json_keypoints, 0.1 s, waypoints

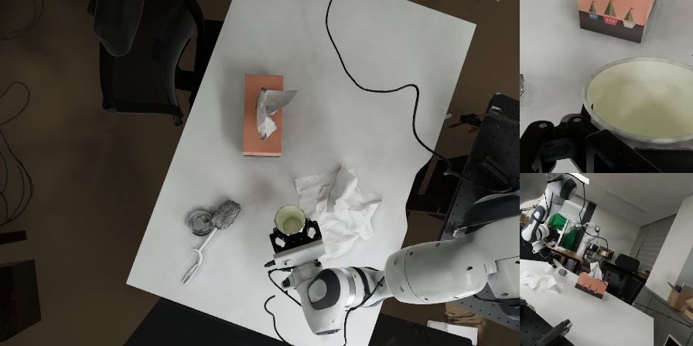R 599 264 100, 55 -63 -56, -75 -66 1, 80. Camera 708 237 1269, 2 -5 -100, -91 -41 0
{"arm": {"points": [533.3, 339.3, 167.1, 636.4, 297.4, 99.7, 561.2, 231.0, 100.6]}}

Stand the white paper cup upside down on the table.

{"arm": {"points": [532.1, 320.1, 174.2, 635.5, 278.4, 107.2, 560.6, 211.9, 107.8]}}
